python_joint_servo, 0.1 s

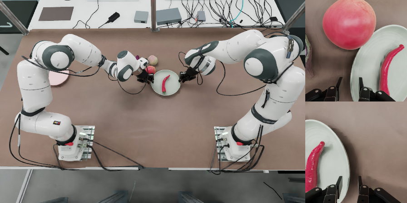R joints 22 19 10 -136 59 156 -31, 414 -213 42, -6 45 -89, 10 -88 -46, 32. L joints -8 41 -37 -122 3 171 -38, 409 20 37, 0 -46 -89, -2 -89 46, 33. Camera -228 -14 1127, 40 2 -92, 0 -100 -2
right.servo_j([0.385, 0.338, 0.178, -2.375, 1.026, 2.715, -0.534])
right.gripper.move(0.032)
left.servo_j([-0.137, 0.720, -0.654, -2.121, 0.054, 2.983, -0.657])
left.gripper.move(0.033)

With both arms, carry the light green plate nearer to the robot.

right.servo_j([0.386, 0.380, 0.182, -2.337, 1.036, 2.725, -0.539])
left.servo_j([-0.147, 0.740, -0.648, -2.102, 0.054, 2.987, -0.659])
left.gripper.move(0.032)
